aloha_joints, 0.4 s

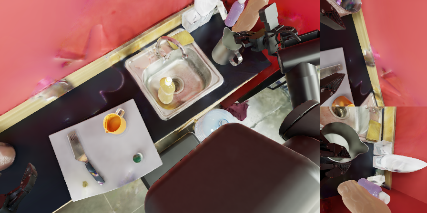R joints 19 -25 -38 -121 -5 62 38, 371 -537 149, 67 -5 -74, 0 -100 6, 10. L joints 3 7 46 -128 -31 47 -90, 384 437 249, 76 -32 -57, -38 -92 2, 103. Camera 163 19 885, 18 -12 -98, -56 -83 0
[0.049, 0.125, 0.808, -2.239, -0.536, 0.816, -1.575, 1.00, 0.337, -0.439, -0.661, -2.113, -0.088, 1.079, 0.667, 0.10]

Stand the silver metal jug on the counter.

[0.049, 0.125, 0.808, -2.239, -0.536, 0.816, -1.575, 1.00, 0.331, -0.439, -0.722, -2.023, -0.094, 1.036, 0.679, 0.00]
